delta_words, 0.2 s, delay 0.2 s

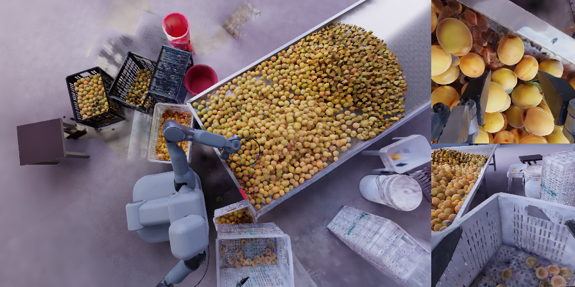R 232 1135 -711, 80 27 54, 56 1 -83, 101. L 79 1328 95, -8 100 -5, -86 -5 51, 48. Camera 1417, 1 99 11, 100 -1 0

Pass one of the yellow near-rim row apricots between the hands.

L left 7 down 39 near 6 tipaway 0 close 9
